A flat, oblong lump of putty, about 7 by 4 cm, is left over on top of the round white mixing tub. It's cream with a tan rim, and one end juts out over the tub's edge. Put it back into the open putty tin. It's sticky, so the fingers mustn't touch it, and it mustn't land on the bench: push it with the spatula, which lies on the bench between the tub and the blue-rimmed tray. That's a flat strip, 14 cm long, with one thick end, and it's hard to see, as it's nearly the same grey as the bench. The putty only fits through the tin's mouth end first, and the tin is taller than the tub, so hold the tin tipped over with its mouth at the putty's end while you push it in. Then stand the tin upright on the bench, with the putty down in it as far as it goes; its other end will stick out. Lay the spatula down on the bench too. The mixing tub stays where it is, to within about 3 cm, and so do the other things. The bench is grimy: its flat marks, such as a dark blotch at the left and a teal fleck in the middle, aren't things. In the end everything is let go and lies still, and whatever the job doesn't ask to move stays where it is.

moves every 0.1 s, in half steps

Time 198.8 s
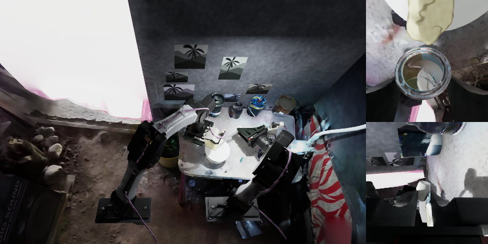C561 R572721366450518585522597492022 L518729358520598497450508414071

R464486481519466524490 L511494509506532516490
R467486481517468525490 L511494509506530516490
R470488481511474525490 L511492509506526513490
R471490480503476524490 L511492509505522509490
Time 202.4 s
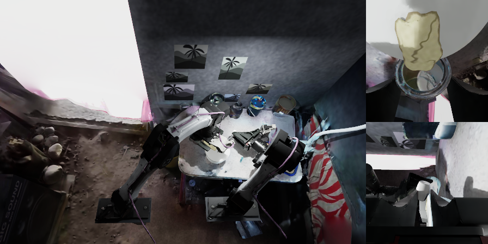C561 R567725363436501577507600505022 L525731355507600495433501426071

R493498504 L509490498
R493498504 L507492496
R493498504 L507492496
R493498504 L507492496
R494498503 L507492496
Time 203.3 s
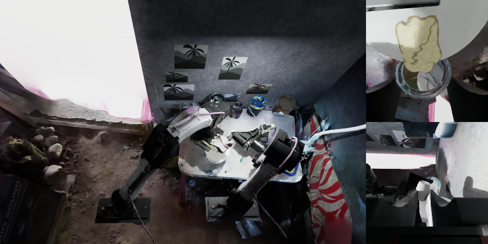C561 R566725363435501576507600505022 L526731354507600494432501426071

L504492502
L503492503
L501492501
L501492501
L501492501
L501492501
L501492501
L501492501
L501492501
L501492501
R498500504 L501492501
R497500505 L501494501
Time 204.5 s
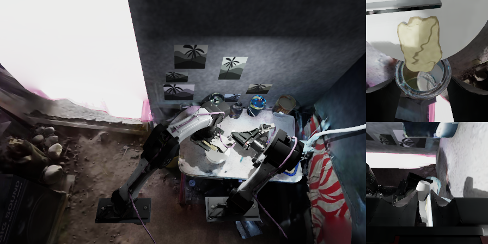C561 R565725363435500576508600506022 L526731354508600494432501426071

R490502509 L501494501
R485504513 L501496501
R483508518 L500496500
R483510518494504505490
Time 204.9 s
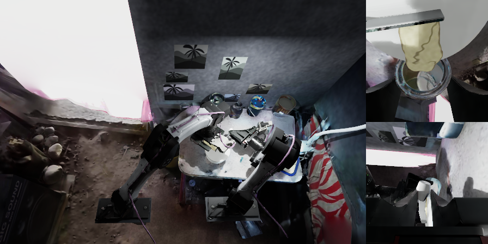C561 R562724365434499575510599510022 L526730355508599494432501426071

R485508519494504505490
R486508518493504507490
R488508519493506507490
R490506519493506507490
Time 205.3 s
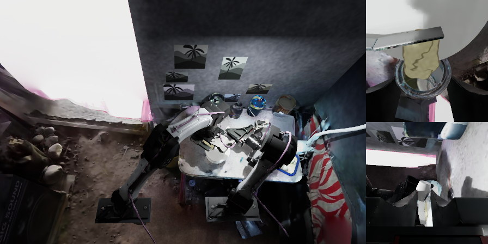C561 R559725367434499575510599510022 L526730355508599494432501426071

R493506517491504505490
R495506515491504505490
R493504517496504504490
R496500514
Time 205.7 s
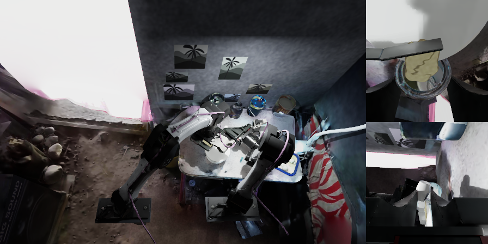C561 R557725369434500575510599508022 L526730355508599494432501426071

R499502514496504504490
R502504511494504505490
R504502510494502505490
R504502507494502505490
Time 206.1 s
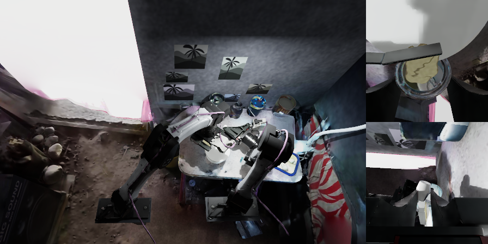C561 R556725369435500576510599508022 L526730355508599494432501426071

R504502507496502504490
R504502507496502504490
R504502507496502504490
R504502507496502504490
R504502507496502504490
R504502507496502504490
R503502503496500504490
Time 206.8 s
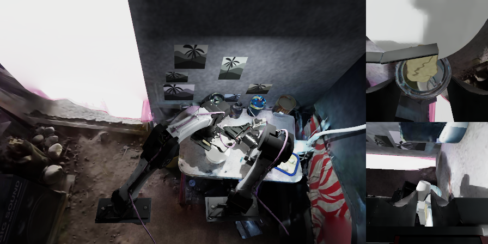C561 R557725370435500576509599508022 L526730355509599495432502426071

hold
hold
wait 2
R506498495499502501490 L499498501496500496490
R510494491497502500490 L497494503491500490490
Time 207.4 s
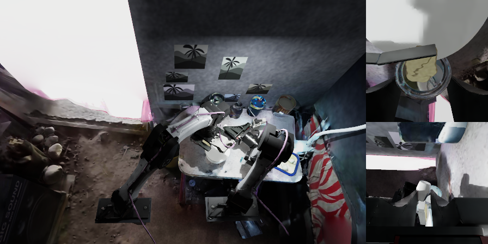C561 R557726370435501576508600505022 L526730354509599494432501426071

R522486483493508495490 L496486504483498478490
R534474478494512487490 L496480504475498466490
R543462483497520470490 L491478508470492460490
R542468487497524460490 L494480508470490457490
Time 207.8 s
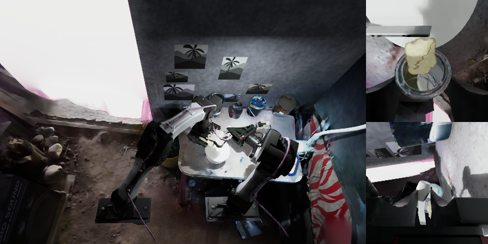C561 R561724367441514579505599486022 L524727355523596483436501423071

R544474495497526452490 L498486504468488456490
R552478501494528449490 L504488499470486454490
R559478509492530449490 L506488497473480455490
R562478512489530451490 L504486499477476456490
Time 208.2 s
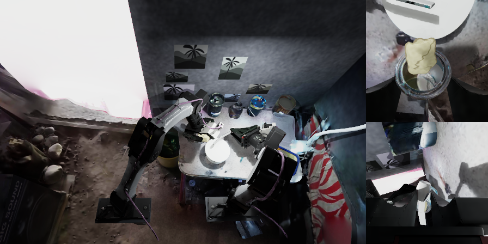C561 R566722365456535583518594471022 L522726357543587475444504417071

R559482512484530455490 L503484497478468458490
R555486510479530462490 L501484499478464461490
R552488510476532465490 L500484497475460463490
R548488508475532466490 L499486496474458465490
